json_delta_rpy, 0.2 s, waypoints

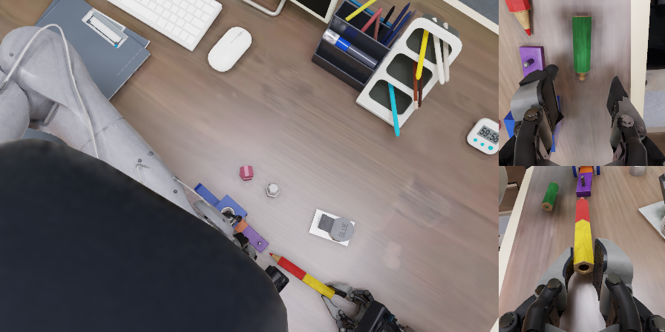R 203 -221 36, 5 98 -21, 99 -8 -13, 19. L 151 -33 59, -3 -26 -96, -99 14 -1, 45. Camera 194 -44 967, 15 9 -98, 54 -84 0

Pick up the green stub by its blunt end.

{"right": {"position": {"x": -0.6, "y": -2.8, "z": -4.0}, "rotation": {"roll": -0.2, "pitch": 0.3, "yaw": -0.1}, "grip": 0.00}, "left": {"position": {"x": -0.6, "y": -2.8, "z": -6.0}, "rotation": {"roll": -0.1, "pitch": 0.0, "yaw": -0.1}}}
